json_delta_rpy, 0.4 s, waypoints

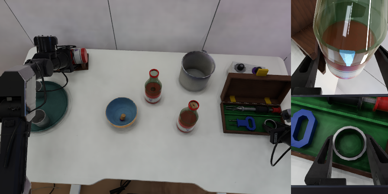R 365 -468 22, 72 20 -66, 26 -97 -2, 45. L 642 323 50, 73 -24 -64, 67 9 73, 77. Camera 52 -4 790, 48 2 -88, 4 -100 0

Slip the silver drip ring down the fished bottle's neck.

{"right": {"position": {"x": 10.7, "y": 30.8, "z": 62.5}, "rotation": {"roll": -0.5, "pitch": -0.8, "yaw": 5.5}, "grip": 0.00}, "left": {"position": {"x": -41.1, "y": -15.6, "z": 40.2}, "rotation": {"roll": 5.5, "pitch": -2.7, "yaw": -12.1}, "grip": 0.79}}
